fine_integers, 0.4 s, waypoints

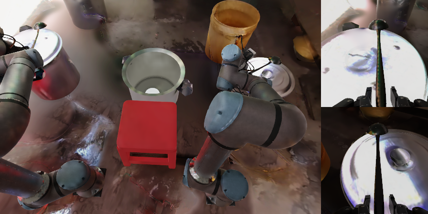R 595 -477 221, 31 -57 -76, -85 -53 4, 34. L 546 694 344, 64 8 -76, 18 -98 5, 34. Camera -109 -29 996, 50 2 -86, 6 -100 1
59533,-47673,22061,23242,-12668,8184,3414,54599,69390,34395,-29225,-2940,-10776,3395

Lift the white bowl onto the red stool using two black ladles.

59449,-47707,21215,23250,-12647,8124,3408,54675,69389,33781,-29235,-2899,-10739,3445
